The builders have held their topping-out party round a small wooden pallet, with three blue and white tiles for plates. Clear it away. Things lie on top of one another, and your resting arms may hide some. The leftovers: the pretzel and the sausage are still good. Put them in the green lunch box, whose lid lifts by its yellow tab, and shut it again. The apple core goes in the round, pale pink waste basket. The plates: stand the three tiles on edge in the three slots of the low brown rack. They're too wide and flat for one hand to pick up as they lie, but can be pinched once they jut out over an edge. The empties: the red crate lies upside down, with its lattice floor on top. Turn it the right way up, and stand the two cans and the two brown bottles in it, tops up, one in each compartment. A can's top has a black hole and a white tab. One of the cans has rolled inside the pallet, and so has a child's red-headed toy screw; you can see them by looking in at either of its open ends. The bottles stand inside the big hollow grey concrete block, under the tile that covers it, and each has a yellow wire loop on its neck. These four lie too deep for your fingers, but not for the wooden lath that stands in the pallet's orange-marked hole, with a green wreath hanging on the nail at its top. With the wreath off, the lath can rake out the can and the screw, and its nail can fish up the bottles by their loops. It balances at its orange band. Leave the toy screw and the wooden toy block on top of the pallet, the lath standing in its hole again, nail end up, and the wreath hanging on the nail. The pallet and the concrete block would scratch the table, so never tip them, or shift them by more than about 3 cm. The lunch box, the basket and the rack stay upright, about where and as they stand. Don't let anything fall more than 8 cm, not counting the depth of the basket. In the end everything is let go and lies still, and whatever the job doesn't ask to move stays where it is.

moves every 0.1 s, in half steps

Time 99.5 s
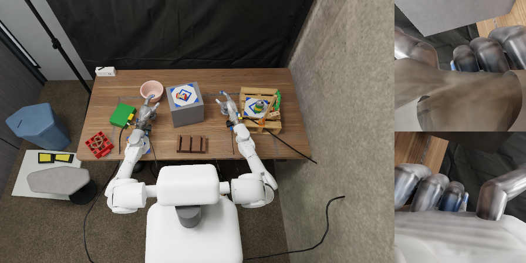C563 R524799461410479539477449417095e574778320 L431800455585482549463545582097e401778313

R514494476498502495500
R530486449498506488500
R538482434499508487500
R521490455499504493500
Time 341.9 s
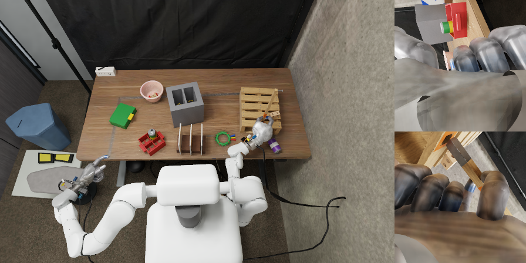C563 R591799427507515599400495508011e538787290 L368808357596494528483565574091e383758256

R505514498
R502514501
R500512500
R500514500
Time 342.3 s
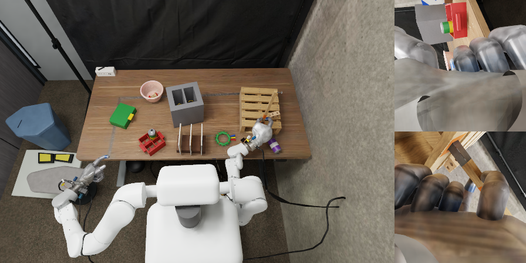C563 R591802427508515599400496508011e538787291 L368808357596494528483565574091e383758256

R503514499e487500505
R502514501e488500504
R503518499
R500516500
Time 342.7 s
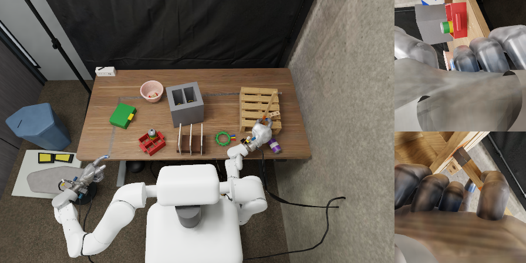C563 R591805427508515599400496508011e537787292 L368808357596494528483565574091e383758256

R503512499
R502512501
R500514500
R500512500
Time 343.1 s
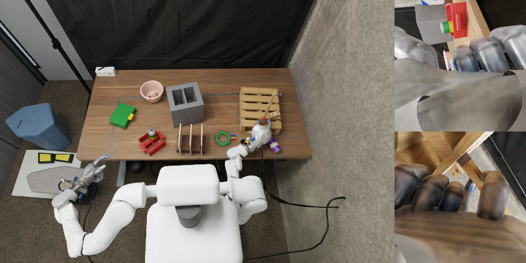C563 R591807427508515599400495509011e537787293 L368808357596494528483565574091e383758256

R500514500
R500516500
R502514501
R500514500
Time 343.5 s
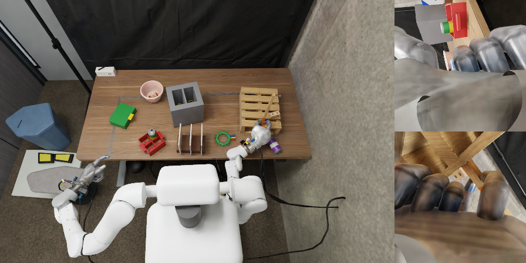C563 R591809427508515599400495509011e537787294 L368808357596494528483565574091e383758256

R500514500
R500514500
R500508500
hold
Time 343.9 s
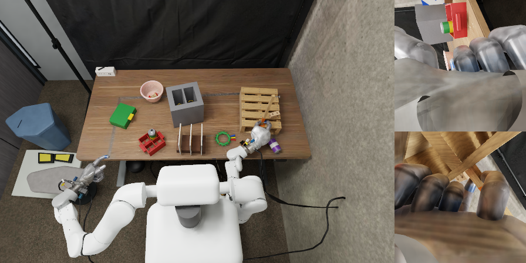C563 R591811427508515599400496509011e537788294 L368808357596494528483565574091e383758256

hold
hold
R500502500500500500535
R500502500498500499535
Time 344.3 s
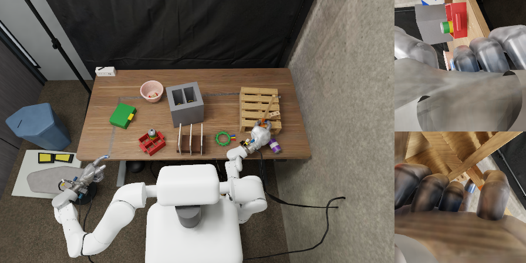C563 R591811427508515599400496509027e538788294 L368808357596494528483565574091e383758256

R500500500500500500524
hold
hold
hold
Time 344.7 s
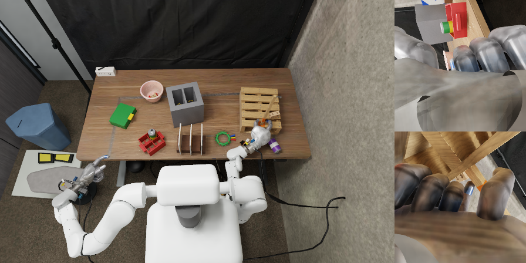C563 R591811427508515599400495509041e539787292 L368808357596494528483565574091e383758256

hold
R503500477496484500500
R506496455492468499500
R520500430486466496500
R528504427484468496500
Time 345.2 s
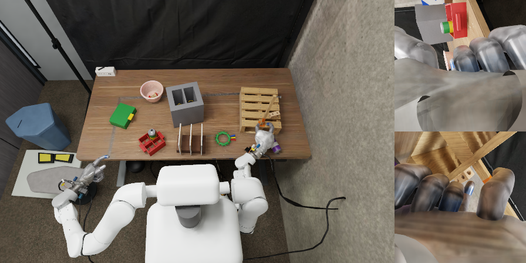C563 R592812419487521597401495488041e546785279 L368808357596494528483565574091e383758256

R537510431479478493510
R546518435473486491510
R540516450477492493505
R543516448477492493509
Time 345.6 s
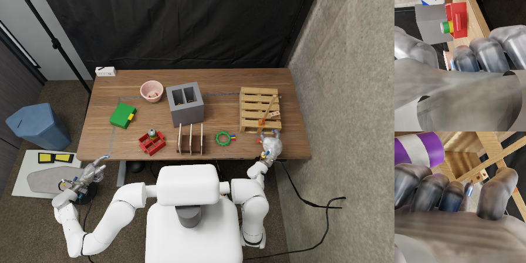C563 R599816408478538590403496478052e555780265 L368808357596494528483565574091e383758256

R542520446475492492509
R543518448477494493505
R542518450477492493509
R542516450475490492508
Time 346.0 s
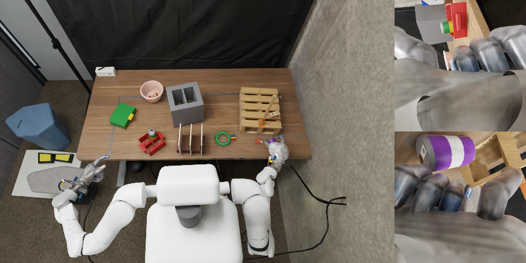C563 R606820399475553581404496472063e561774257 L368808357596494528483565574091e383758256

R541516452477492493505
R527508470487496495500
R521506476491498496509
R518508477489496495508
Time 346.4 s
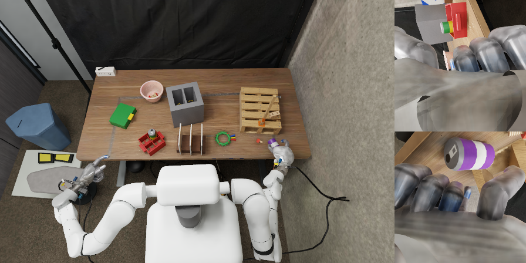C563 R611823393474562574405496469071e566770253 L368808357596494528483565574091e383758256

R521508476489496495500
R518504482491496496500
R515502485493498497500
R514502486494498498500
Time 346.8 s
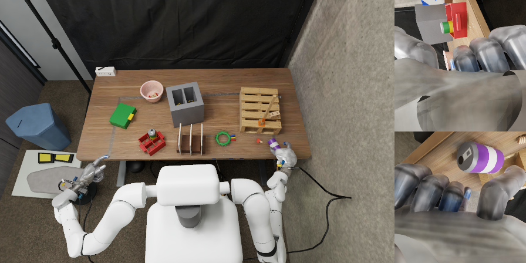C563 R613825389473567569406496467072e569767251 L368808357596494528483565574091e383758256

R512502488494498498500
R512504488494498498500
R512504488494498498500
R510502491
